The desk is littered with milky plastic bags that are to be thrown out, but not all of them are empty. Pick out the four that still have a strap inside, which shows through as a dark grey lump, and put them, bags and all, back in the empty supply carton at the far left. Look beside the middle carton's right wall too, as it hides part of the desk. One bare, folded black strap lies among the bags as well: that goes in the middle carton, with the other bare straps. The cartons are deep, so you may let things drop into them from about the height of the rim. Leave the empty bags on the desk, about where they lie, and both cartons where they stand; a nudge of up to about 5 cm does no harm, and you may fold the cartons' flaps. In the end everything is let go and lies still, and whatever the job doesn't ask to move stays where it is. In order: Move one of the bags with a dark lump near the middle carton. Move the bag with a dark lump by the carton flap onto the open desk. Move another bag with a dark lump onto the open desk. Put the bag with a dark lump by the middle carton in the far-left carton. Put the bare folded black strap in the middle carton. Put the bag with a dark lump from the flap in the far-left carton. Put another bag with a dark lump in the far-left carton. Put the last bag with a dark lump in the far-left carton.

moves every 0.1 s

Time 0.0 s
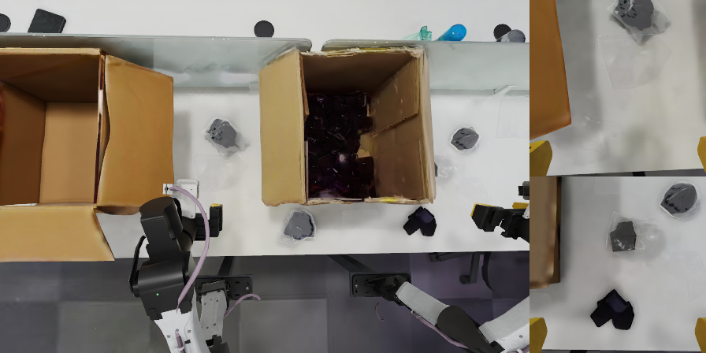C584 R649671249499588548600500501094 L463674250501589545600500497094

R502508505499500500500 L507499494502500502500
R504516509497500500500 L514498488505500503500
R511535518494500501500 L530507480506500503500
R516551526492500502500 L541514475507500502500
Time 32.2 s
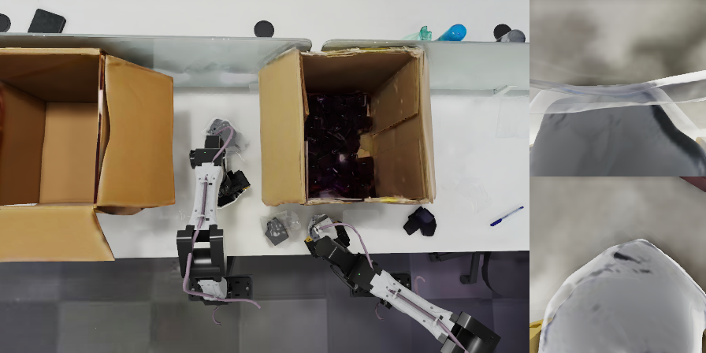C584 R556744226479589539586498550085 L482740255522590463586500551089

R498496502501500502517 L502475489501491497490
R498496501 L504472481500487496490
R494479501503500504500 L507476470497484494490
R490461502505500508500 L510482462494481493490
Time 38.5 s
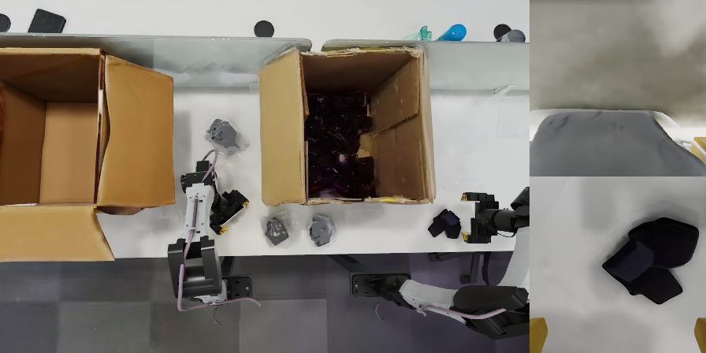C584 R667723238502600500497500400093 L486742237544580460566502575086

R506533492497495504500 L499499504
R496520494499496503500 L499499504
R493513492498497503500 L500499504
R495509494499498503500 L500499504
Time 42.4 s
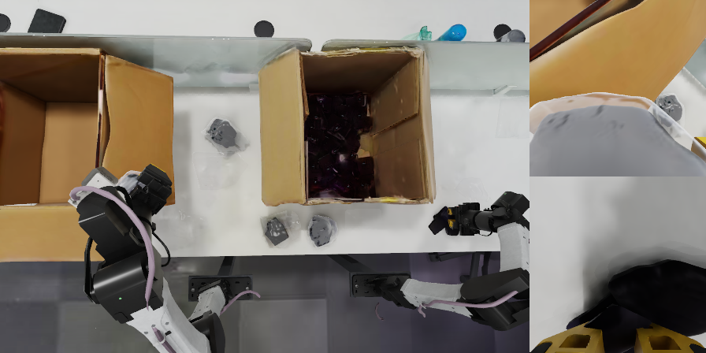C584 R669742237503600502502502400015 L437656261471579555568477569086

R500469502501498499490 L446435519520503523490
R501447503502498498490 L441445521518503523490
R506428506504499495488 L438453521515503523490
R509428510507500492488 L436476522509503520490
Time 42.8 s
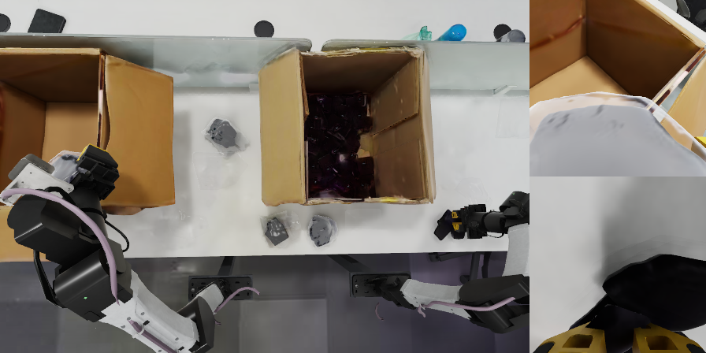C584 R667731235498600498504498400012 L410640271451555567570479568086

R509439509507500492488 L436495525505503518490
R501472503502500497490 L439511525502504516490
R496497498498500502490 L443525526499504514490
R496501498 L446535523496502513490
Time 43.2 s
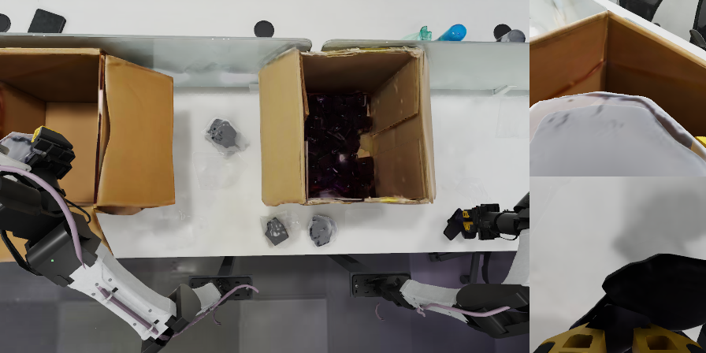C584 R668724236500600500504500400012 L385646280441543568570487570086

R497501499 L448540521495499513490
R497500499 L457537516496499512490
R497498499 L465532513496500511490
R497498499 L477519506496500509490
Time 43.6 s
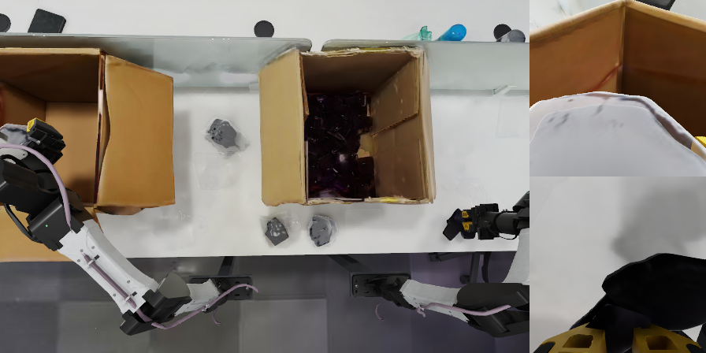C584 R668724236500600500504500400012 L370662288436540566570495571086

R497498499 L486508503497500508490
R497498499 L498496503499503507490
R497498499 L506491505501505505490
R497498499 L507489504501504504514
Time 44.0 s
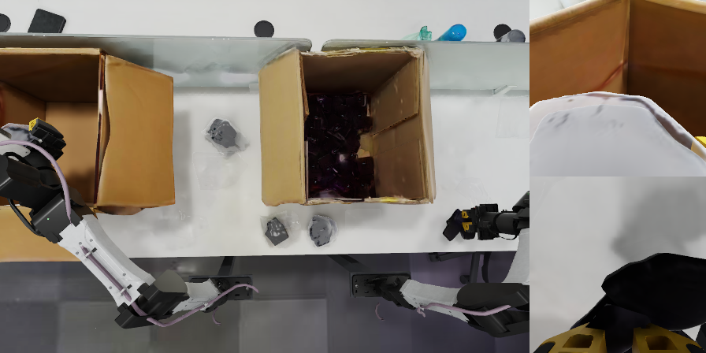C584 R668724236499600499504499400012 L368666289435539565570497571086

R498498500 L507488503501504504508
R499498501 L507486502501504504507
R500498501 L507487502500504504500
R500498501 L507487502500504504500
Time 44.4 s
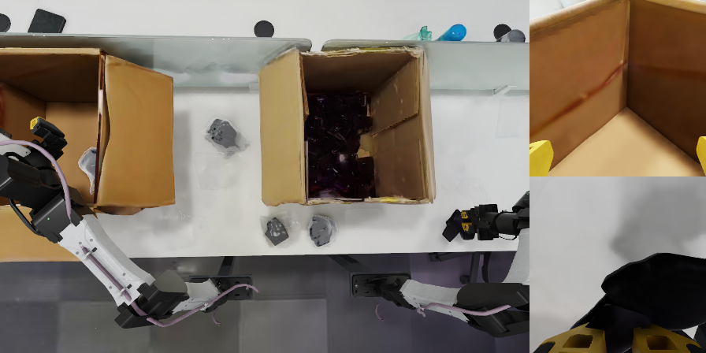C584 R667724235498600499504499400012 L368666289435539565570498571093

R501498501 L507487502500504504500
R501498501 L507487502500503504500
R500498502 L507487502501503503500
R500498502 L506487502501503503500
R501498501 L507487502501504503500
R501498501 L507487502501504503500
R501498501 L507487502501504503500
R501498502 L507487502501503503500
R501498502 L507487502501503504500
R501498501 L507487502500503503500
R501498501 L507487502500504503500
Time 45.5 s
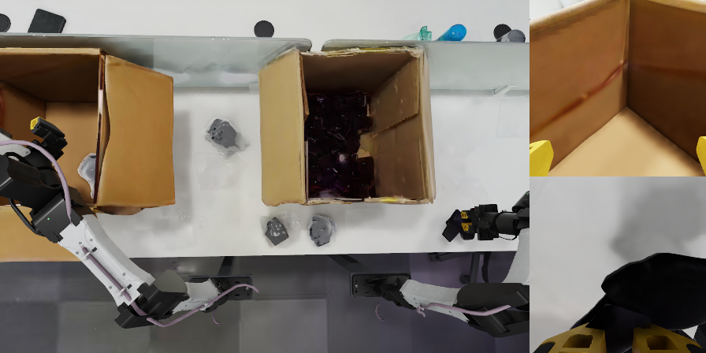C584 R667724235498600499504499400012 L368667289435540565570498571093

R501498502 L507486502501504504500
R500498502 L506484503501504504500
R501498502 L506485502501503504500
R501498501 L506485502501503504500
R501498501 L506485502501503504500
R501498502 L507485503501504504500
R501498502 L507485503501504504500
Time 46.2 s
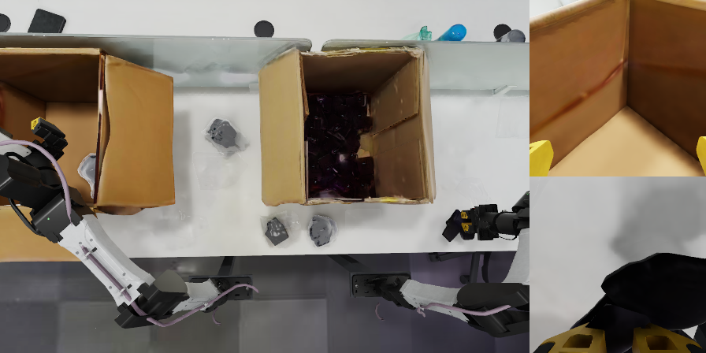C584 R667724235498600499504499400012 L368667289435540565570498571093

R501498501 L506485502501503504500
R497480510506496496490 L516462495504502505500
R494462519511493493490 L526438488507500506500
R485441525516486489490 L545428477506499503500
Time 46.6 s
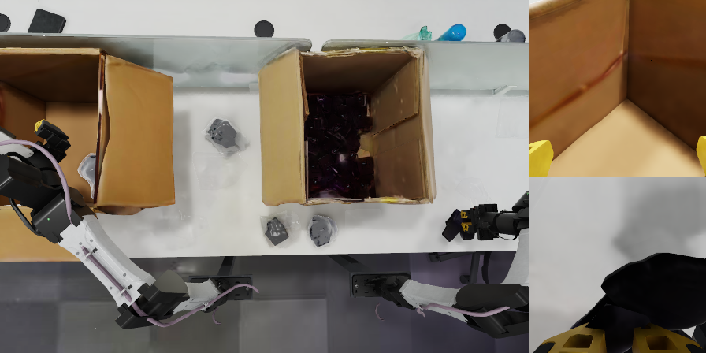C584 R666721237499600501506501400012 L370668287437544563570498571093

R477424530520481486490 L562412471507499502500
R470416530522476484490 L575417465505499502500
R467417529522475484490 L578432462503498502500
R464419526521473484490 L580453459498497501500
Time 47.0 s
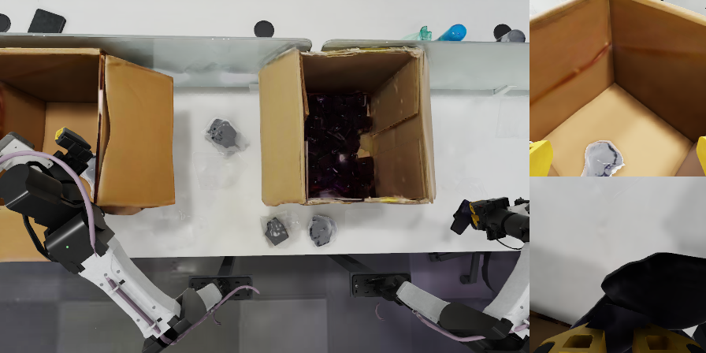C584 R657701244509598519527516405012 L390653280439548562571498571093

R463420525520473484490 L578471458495497501500
R462421523520472483490 L575487458492498501500
R462421521520472482490 L572494457492499501500
R463423518519473481490 L569503457492500500500
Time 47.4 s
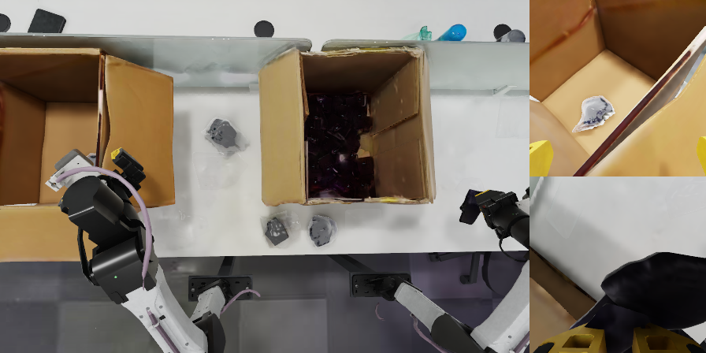C584 R644675253515589544559527424012 L421653267443560556573506568093

R464423516519474479490 L566509457493500499500
R464432520517474479490 L563518458494500497500
R463440524514474480490 L560523460495501496500
R459442523514474479490 L557528462496501494500
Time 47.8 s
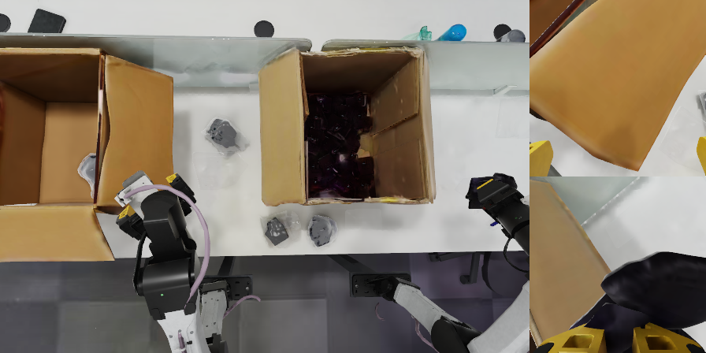C584 R632657260514577562580528447012 L442661257449570551578511562093

R456444524515475479490 L556530463497501493500
R450451522515475479490 L555532464497502492500
R445455522515475480490 L555533465498502491500
R439473524512476482490 L556535465497503488500
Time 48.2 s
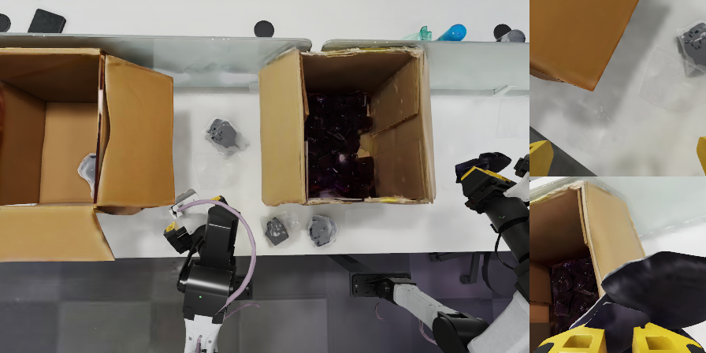C584 R610641269503563577597516483012 L466677245461580545585512552093

R436490527508477483490 L559537465496503486500
R435509528504479485490 L560542466494503487500
R436522529502480487490 L562547468492502488500
R440540528498481491490 L561546467492501488500
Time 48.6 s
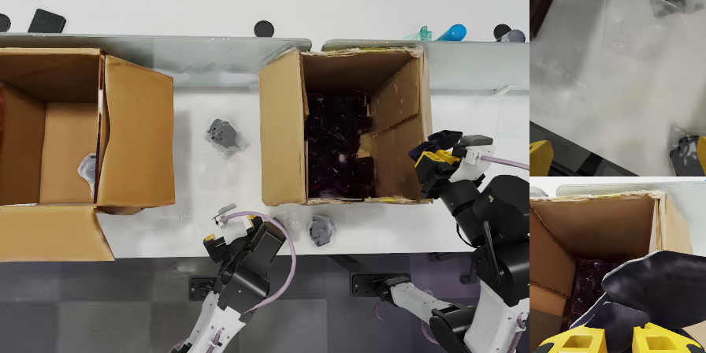C584 R589642277490559580600505508012 L485690236471587540590510543093

R444551526496482494490 L560545466492500488500
R457553522495485496490 L561545466493498488500
R466550518495488497490 L561546466493498488500
R479535512497491498490 L558551470492497489500
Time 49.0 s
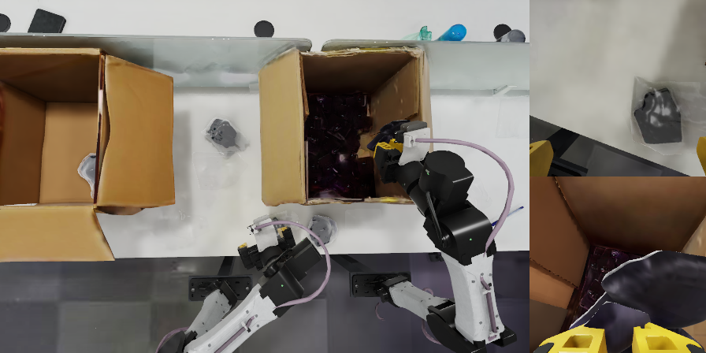C584 R573662286481565573597501524012 L509709225482593533593505536093

R486523508498493499490 L555554473491497490500
R495510505500497499490 L537552484492496494500
R501502504501500499490 L520549493493496496500
R502500503 L504534500497497498500
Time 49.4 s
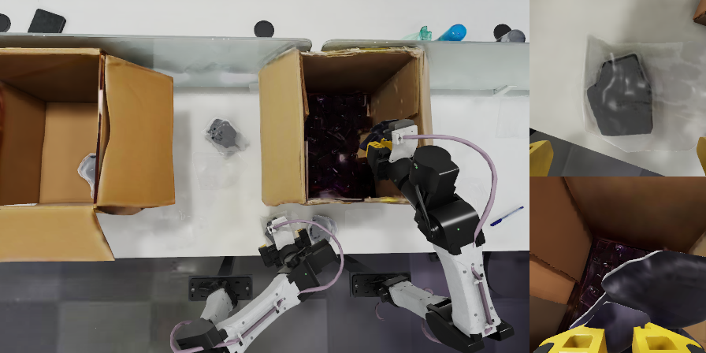C584 R572666287479567571596500527012 L521727222488596526592502538093

R500499503 L497522502499499500500
R499499502 L496509500
R499499502 L498503498
R499499502
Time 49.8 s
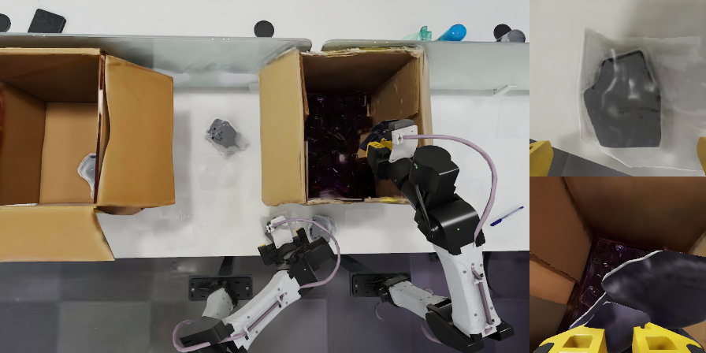C584 R572666287479567571596500527012 L521731222487596525592502539093

R499499502
R499499502
R499499502
R500499502
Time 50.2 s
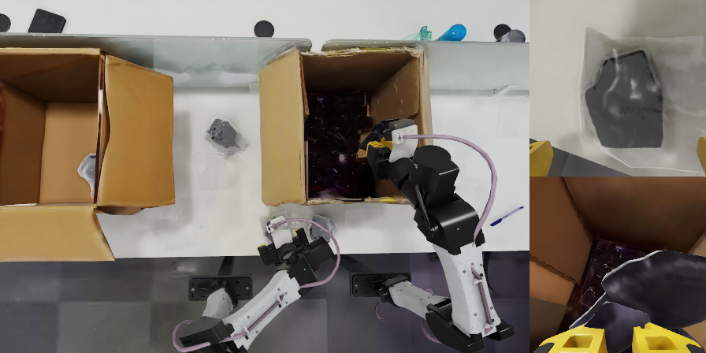C584 R572666287479567572596500527012 L521732221486596525592503539093

L500498501
L501498501
L501498500
L501497500
L501498501
L500498501
L500498501
L501498500
R500500500500500500540 L500506504
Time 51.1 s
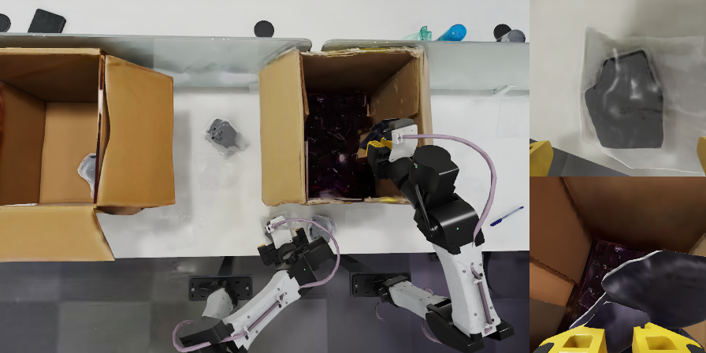C584 R572666288480566572596500527018 L521732222487596525592502539093

R500500500500500500540 L499515509500500498500
R500500500500500500540 L497526510
R500500500500500500540 L493534511498501502500
R511479492504503501535 L492532507497502503500
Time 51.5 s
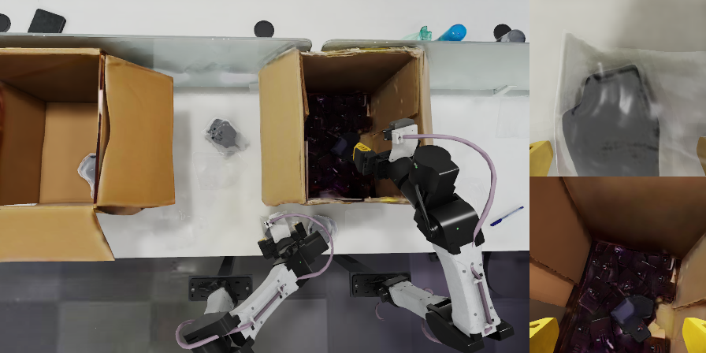C584 R572666288480566572596500527085 L521740225489596527591498541093

R522459484509505502515 L492526505497503503500
R538446470509508503500 L495516503498503502500
R554435458509511504500 L496510502498503502500
R565438453507515507500 L498506500498502502482
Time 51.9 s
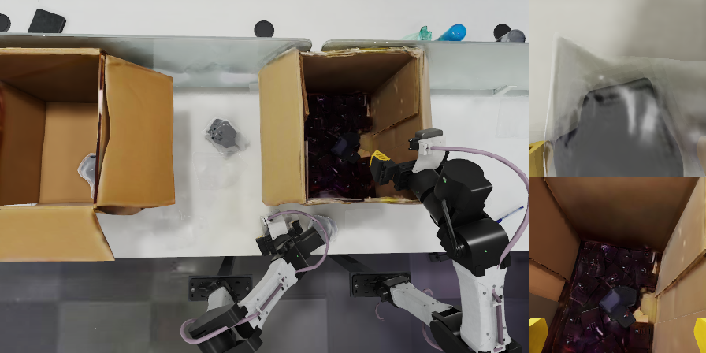C584 R584656280486564575598499519093 L520745226488596526591500540088

R567449452505516509500 L499504499498502501482
R567475453500518512500 L499503498498502501460
R565494456496520515500 L499503498498502501460
R561507456494521516500 L499503498498502501460
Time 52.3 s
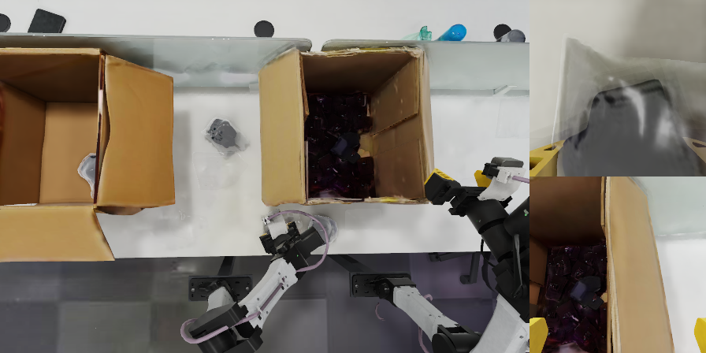C584 R611649266501565576600507493093 L520745227488596527592500540066

R558515457493521516500 L499503498498502501460
R552524457492519514500 L499503498498502501460
R549531457491518511500 L499503498
R544543456488516506500 L499503498
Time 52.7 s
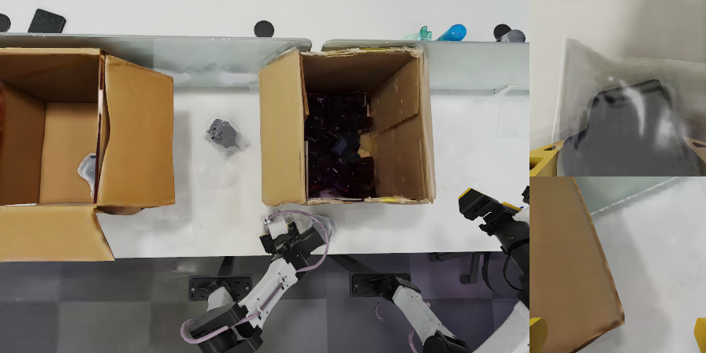C584 R631657254512573568593515467093 L520745227488596527592500540066

R543551455486515501500 L499503498
R538557455484513499500 L506483501500501498490
R536557456484511498500 L512463504503501494490
R531550461485508497500 L516441506504501493490
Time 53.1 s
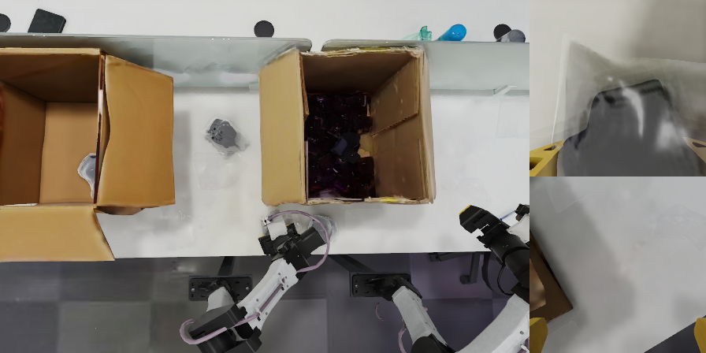C584 R647680238521586547584508447093 L518742225486596524592504539066

R527544465486506496500 L522423509507500490490
R519530474490503496500 L522430510507500490490
R513520481493502497500 L519446508506499492490
R506511491496500499500 L510475503503499497490
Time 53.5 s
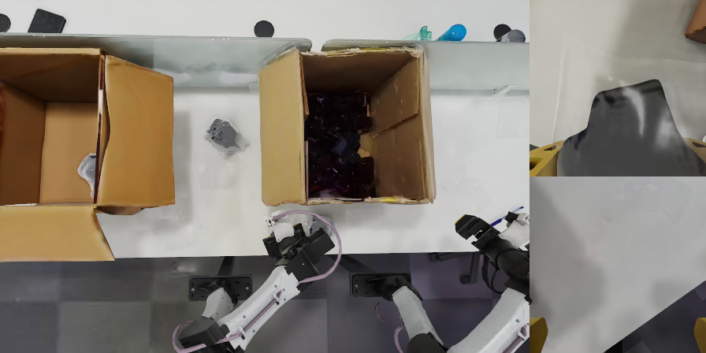C584 R653692231525590535582500443093 L522725227489596526592500538066

R501509498497499502500 L503496500500499501490
R500505500
R500503500
L502495500
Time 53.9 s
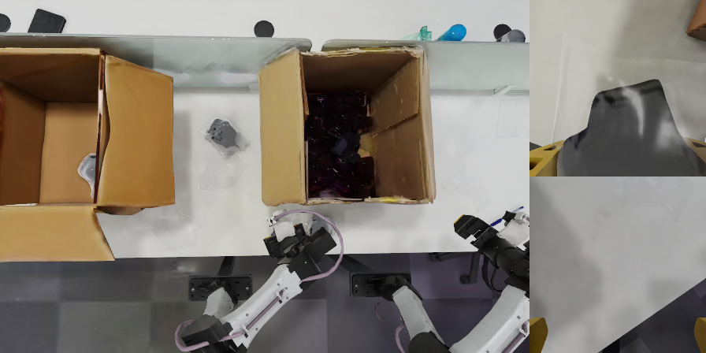C584 R653693231524591533582499443093 L522726227488596524592502538066

L502494500
L502494501
L503494501
L503494501
L503494501
L503494501
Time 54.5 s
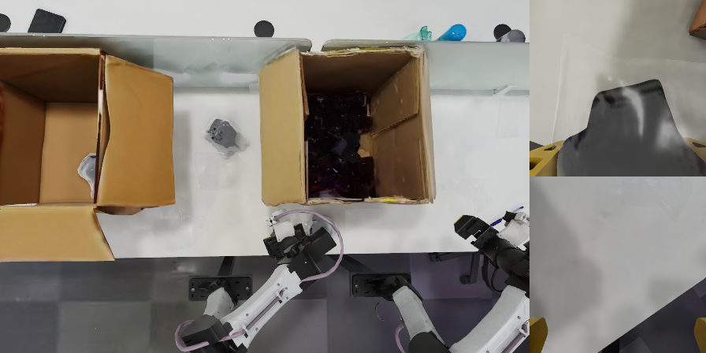C584 R654693230524591533582499443093 L522726226487596524592503538066

L503494501
L503494502
L503494502
L503494503
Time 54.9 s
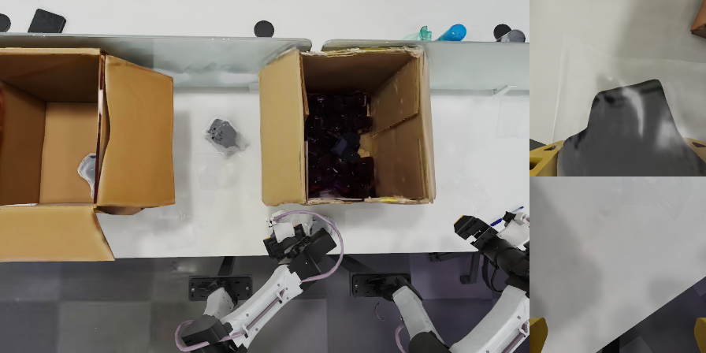C584 R653694230523592533582500443093 L522726226487596524592503539066

L503494503
L496483503506499497490
L488472502510498496490
L468457501513496497490
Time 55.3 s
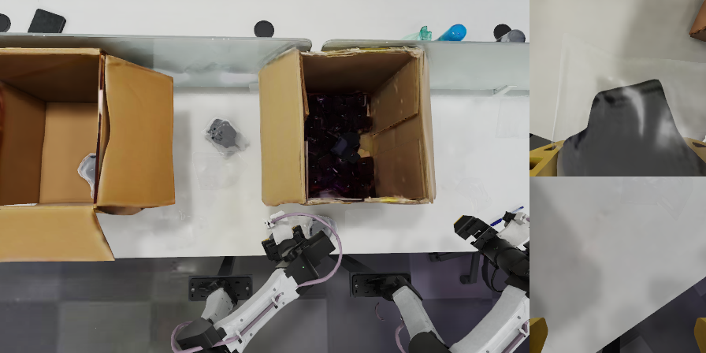C584 R653694230523592533582500443093 L519722225488596526592500540066

L450450501515494500490
L440443507516493502490
L436439516517492503490
L437437524517492505490
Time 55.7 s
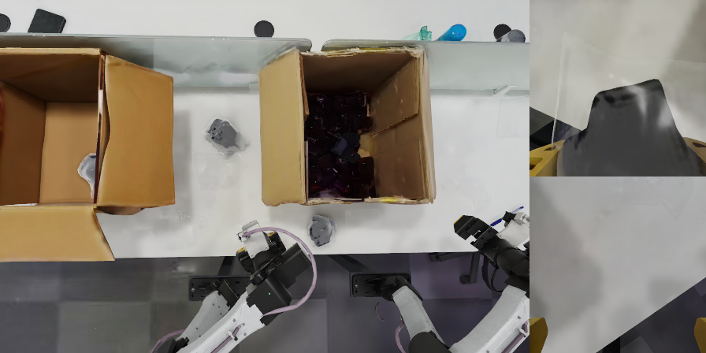C584 R653693230523592533582500443093 L502707223485593534588497546066

L438435528517494507490
L438438529516494510490
L437439528514495512490
L439443531511495515490
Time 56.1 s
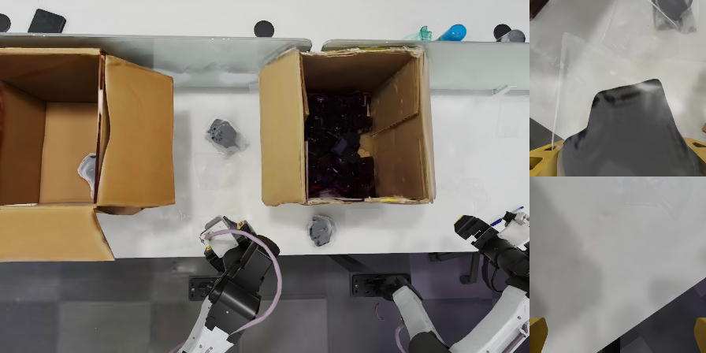C584 R653693230523591533582500443093 L481685233475585547581492559066

L440447533508496517490
L444449533506497515490
L446449532506498513490
L444445530508499512490
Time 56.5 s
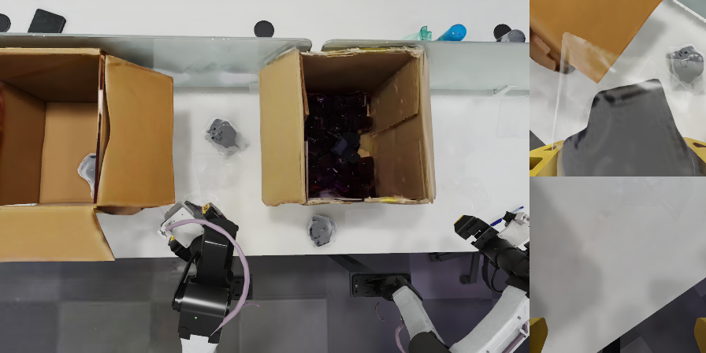C584 R653693230523591533582500443093 L464671243462578550575495566066

L444444529509500512490
L442445529509501513490
L442447529508501513490
L440449529508502513490
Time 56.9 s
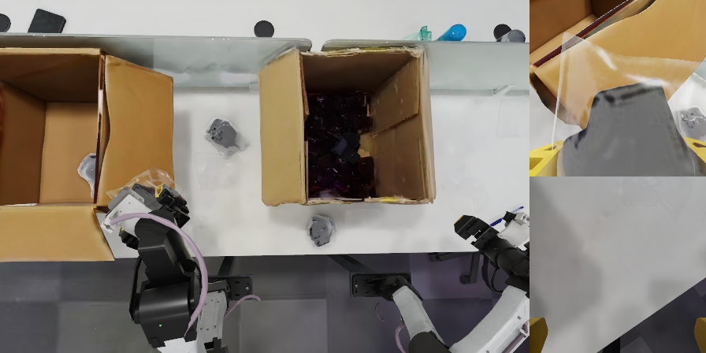C584 R653693230523591533582500443093 L441651254448564557570493571066

L439451530509502513490
L436458530508503512490
L434465531507504512490
L430479533506505511490
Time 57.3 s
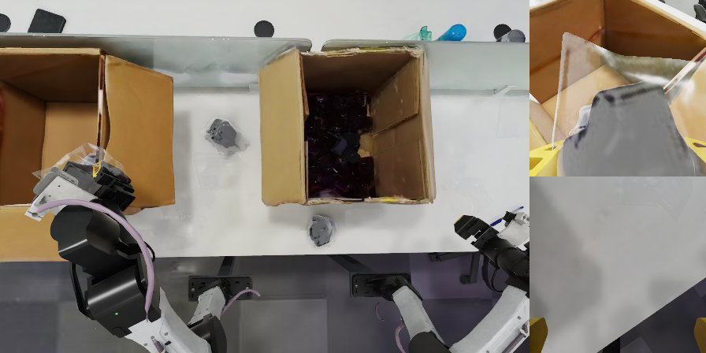C584 R653693230523591533582500443093 L417637264439550561567493573066

L429491534504505510490
L430516535500506506490
L432533536498506504490
L437545534497507503490
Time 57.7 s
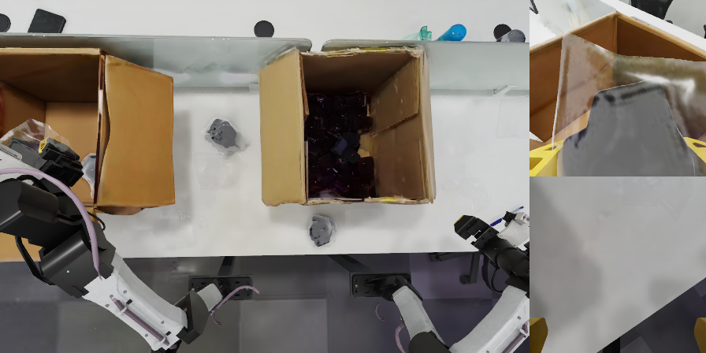C584 R653693230523591533582500443093 L391642276435543563568495573066

L441552532496507502490
L451554526495506501490
L458552522496506501490
L472539515497505502490
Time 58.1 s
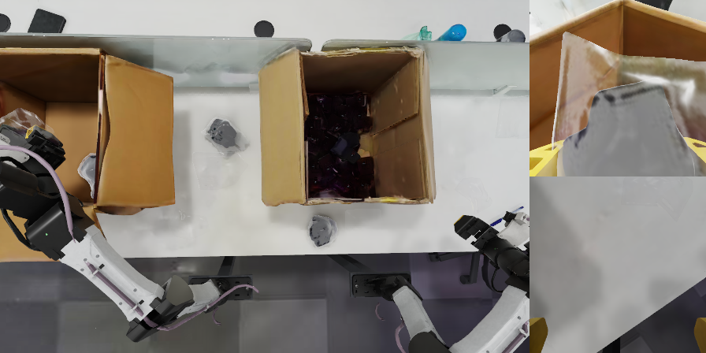C584 R653693230523591533582500443093 L375658284437544564570497571066

L481527508497504502490
L491516504497503501490
L496509503498502501490
L496507502
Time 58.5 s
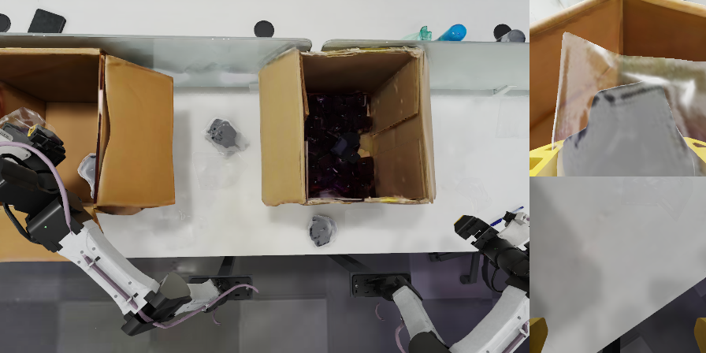C584 R653693230523591533582500443093 L373661286438544564571499570066

L496507501
L496507501
L496507502
L496507502
L496507502
L496507501
L496507501
L497508501
L497507501
L497507501
L497506501
L497506501
L497506501
L497506501
